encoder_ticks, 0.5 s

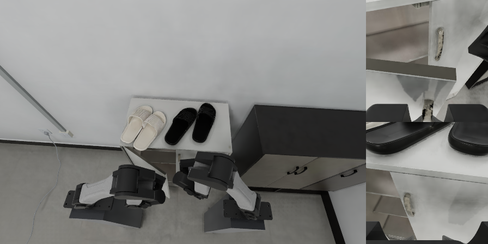R joints 72 127 29 46 50 45, 200 -83 -72, 85 12 -51, 15 -99 2, 44. L joints -85 140 28 58 -48 -45, 131 60 -113, 78 -32 -54, -39 -92 -1, 11. Camera -112 -47 908, 52 1 -85, 5 -100 2
2864,3496,2375,2567,2618,2556,44,1084,3638,2367,2703,1498,1535,11

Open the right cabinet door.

2828,3640,2613,2472,2640,2564,46,986,3627,2257,2763,1503,1491,38
